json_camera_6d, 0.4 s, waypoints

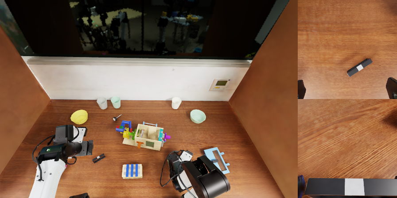R 227 371 849, 49 -16 86, 81 43 -39, 90. L -339 249 697, -4 25 97, 100 0 4, 84. Camera 886, 3 -69 -73
{"right": {"position": [0.227, 0.371, 0.849], "rotation": [0.311, -0.887, -0.341, 0.814, 0.433, -0.386], "gripper": 0.090}, "left": {"position": [-0.339, 0.249, 0.697], "rotation": [-0.014, -0.969, 0.249, 0.999, -0.004, 0.039], "gripper": 0.084}}

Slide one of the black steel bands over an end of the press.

{"right": {"position": [0.228, 0.374, 0.848], "rotation": [0.309, -0.891, -0.334, 0.813, 0.429, -0.393], "gripper": 0.088}, "left": {"position": [-0.339, 0.250, 0.698], "rotation": [-0.014, -0.968, 0.249, 0.999, -0.005, 0.038], "gripper": 0.085}}
